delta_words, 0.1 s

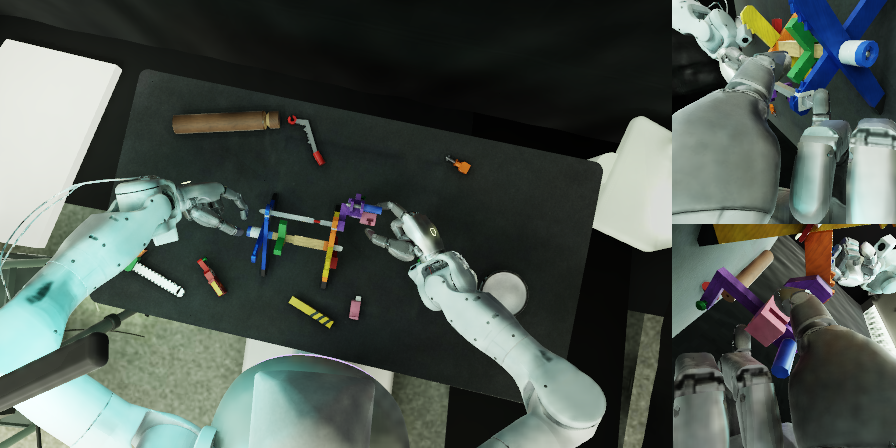R 80 1185 54, -87 46 19, -29 -15 -95, 36, tips -52 -74 200, -48 -118 200, -27 -79 96, -7 -82 91, 12 -87 82. L -207 1117 46, 57 56 -59, 5 70 71, 33, tips -52 74 195, -52 118 196, -26 78 96, -7 82 92, 11 86 82. Camera 1287, 0 100 4, 100 0 0

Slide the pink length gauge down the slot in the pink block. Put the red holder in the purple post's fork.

R right 0 tipaway 0 open 3t500500500i500500500r500500500 L left 8 down 7 near 6 tipaway 1 cw 4 tipleft 6 close 1i500500500m500500500r500500500
